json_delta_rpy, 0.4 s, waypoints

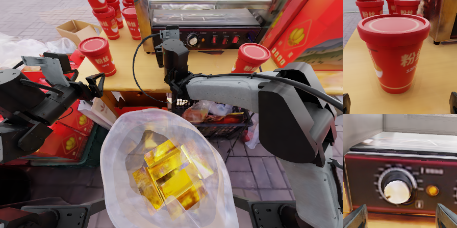R 583 -4 75, 100 4 0, 4 -100 7, 65. L 419 275 73, 97 -18 -16, -18 -98 1, 98. Camera 109 -1 344, 49 -1 -87, -2 -100 1

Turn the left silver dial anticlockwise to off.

{"right": {"position": {"x": 35.7, "y": 7.1, "z": -7.3}, "rotation": {"roll": 5.1, "pitch": 0.6, "yaw": -2.2}, "grip": 0.67}, "left": {"position": {"x": -0.1, "y": 0.0, "z": -0.7}, "rotation": {"roll": 0.0, "pitch": 0.1, "yaw": 0.0}, "grip": 1.00}}
